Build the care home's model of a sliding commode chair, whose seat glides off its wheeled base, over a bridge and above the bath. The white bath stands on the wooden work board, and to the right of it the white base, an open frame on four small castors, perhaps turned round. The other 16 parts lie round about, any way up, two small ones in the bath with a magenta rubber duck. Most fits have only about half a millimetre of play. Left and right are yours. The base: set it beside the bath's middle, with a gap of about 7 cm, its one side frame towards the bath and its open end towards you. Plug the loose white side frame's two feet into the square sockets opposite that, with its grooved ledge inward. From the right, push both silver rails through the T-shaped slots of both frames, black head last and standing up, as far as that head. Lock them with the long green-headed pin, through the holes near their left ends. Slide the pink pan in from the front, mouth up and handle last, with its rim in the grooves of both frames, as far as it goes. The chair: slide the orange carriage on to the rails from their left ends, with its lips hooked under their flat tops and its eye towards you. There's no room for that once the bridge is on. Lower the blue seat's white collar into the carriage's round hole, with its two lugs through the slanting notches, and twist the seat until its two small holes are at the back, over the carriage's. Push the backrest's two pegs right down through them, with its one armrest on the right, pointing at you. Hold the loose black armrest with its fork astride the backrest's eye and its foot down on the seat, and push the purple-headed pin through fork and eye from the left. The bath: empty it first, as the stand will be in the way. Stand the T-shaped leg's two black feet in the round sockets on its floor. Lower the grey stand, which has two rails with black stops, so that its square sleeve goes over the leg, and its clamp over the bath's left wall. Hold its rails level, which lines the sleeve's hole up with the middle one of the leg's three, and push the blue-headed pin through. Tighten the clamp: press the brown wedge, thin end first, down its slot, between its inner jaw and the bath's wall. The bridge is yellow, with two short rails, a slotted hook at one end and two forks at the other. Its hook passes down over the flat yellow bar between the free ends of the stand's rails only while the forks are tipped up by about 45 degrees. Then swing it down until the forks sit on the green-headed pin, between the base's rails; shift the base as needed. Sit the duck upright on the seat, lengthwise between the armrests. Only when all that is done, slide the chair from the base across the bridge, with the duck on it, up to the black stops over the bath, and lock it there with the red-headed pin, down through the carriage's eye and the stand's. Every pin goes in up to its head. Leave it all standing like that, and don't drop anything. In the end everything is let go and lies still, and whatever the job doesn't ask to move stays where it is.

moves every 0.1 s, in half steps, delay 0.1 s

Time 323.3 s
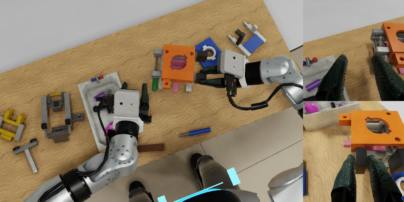C575 R522714323413549506506499600014e588689281 L485707318506541591600500493031e444682248

R507500488498480499490 L483500500480490501500
R507500488498480499490 L490506498487494499500
R510500487498476499490 L496508499494498500500
R510500485500472500490 L497506501
R512500485500472500490 L497504501e502514501
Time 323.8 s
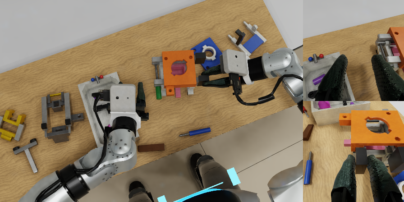C575 R524714321413549493491500600014e586689284 L483707318502548588600499498031e444679249

R510500485500472500490 L497504501e503516499
R510502485498472499490 L497500503
R508500484498472499490 L497498503
R508500484498472499490 L499504502
R507502488497480501490 L499504502
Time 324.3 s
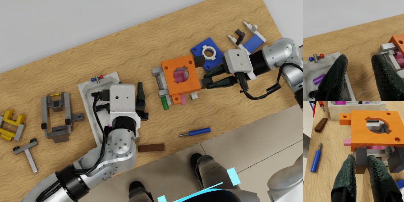C575 R526714319416550477473500596014e583688287 L483706318502549587600499498031e444681248

R504500491499488502490e501482509 L499504502
R503500493e507482505 L497504501
R499500491 L497504501
R498500495 L497506501
R500498496 L497506501
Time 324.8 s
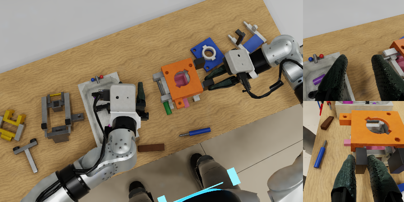C575 R526714318418549472467499594014e583686289 L483706318503548587600499498031e444681248

R500500496 L497504501
R501500496 L497504501
R501498496 L497506501
R500500496 L497506501
R500500496 L497504501
R500498496 L497504501
R500498496 L497506501
R500498496 L497506501
R500498496 L497504501
R503500493 L497504501
R504500491498496499490 L497506501
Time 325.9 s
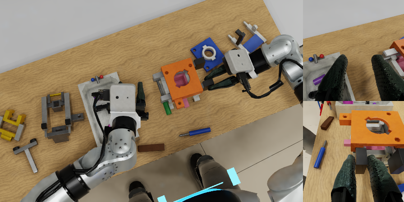C575 R526714318418549472467499594014e583686289 L483706318502548588600499498031e444681248

R503498493 L497506501
R502500494 L497504501
R502500494 L497504501
R502500494 L497504501
R502498494 L497506501
R502500494 L497504501
R502500494 L500504500
R502500494
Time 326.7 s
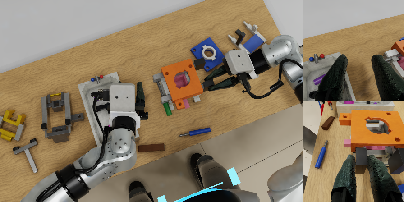C575 R526714318418549471466500594014e583686289 L483707318502549587600499498031e444681248

R502500494
R502498494
R502498494
R502500494
R501500496
R501500496
R501500496497498501515
R501500496499498502515
R501500498500498500512
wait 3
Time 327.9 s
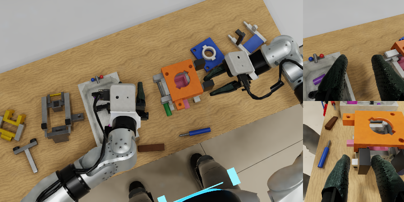C575 R527714317419549469464500593028e583686289 L483707318502549587600499498031e444681248

R501498503
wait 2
R506492507
R512484509
R517480511
R517478511500504500500
R516478513e509474504
R515476512e509472505
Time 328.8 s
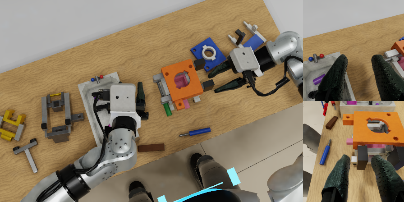C575 R529711318419550469465500594028e584684289 L483707318502549587600499498031e444681248

R510486508
R504496501
hold
hold
hold
